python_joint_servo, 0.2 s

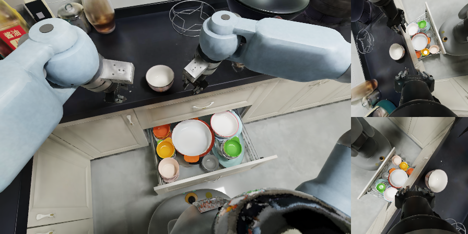R joints -106 -59 96 95 36 -20 -71, 489 -50 806, 20 14 -97, 79 56 25, 27. L joints 72 54 -65 -101 -53 15 65, 473 170 890, 35 -13 -93, -87 32 -37, 31. Camera 117 89 1379, 43 -10 -90, -24 -97 0
right.servo_j([-1.850, -1.032, 1.673, 1.654, 0.623, -0.345, -1.244])
right.gripper.move(0.027)
left.servo_j([1.263, 0.943, -1.138, -1.765, -0.919, 0.269, 1.129])
left.gripper.move(0.031)

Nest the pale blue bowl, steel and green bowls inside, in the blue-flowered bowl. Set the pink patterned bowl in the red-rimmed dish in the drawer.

right.servo_j([-1.825, -1.165, 1.711, 1.468, 0.665, -0.367, -1.321])
